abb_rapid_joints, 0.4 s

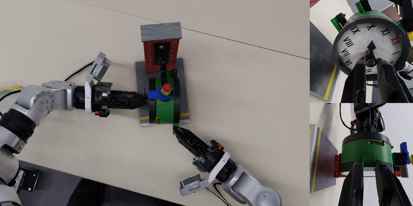R joints -10 -47 24 -3 -61 -38 -25, 247 -58 96, 49 87 3, -1 -2 100, 14. L joints -47 46 -42 26 -86 40 -53, 296 27 98, 14 -99 -6, -50 -12 86, 13. Camera 142 -30 848, 20 4 -98, 18 -98 0
T_ROB_R: MoveAbsJ [-10.2,-46.9,23.7,-2.6,-60.7,-38.0,-24.6], vmax, fine, tool0;
T_ROB_R: g_MoveTo 13.9;
T_ROB_L: MoveAbsJ [-47.4,46.0,-42.1,25.7,-86.2,40.3,-53.4], vmax, fine, tool0;
T_ROB_L: g_MoveTo 13.3;

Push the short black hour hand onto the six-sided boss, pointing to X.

T_ROB_R: g_MoveTo 0.0;
T_ROB_L: MoveAbsJ [-47.7,45.1,-42.1,25.5,-86.4,40.3,-52.2], vmax, fine, tool0;
T_ROB_L: g_MoveTo 0.0;
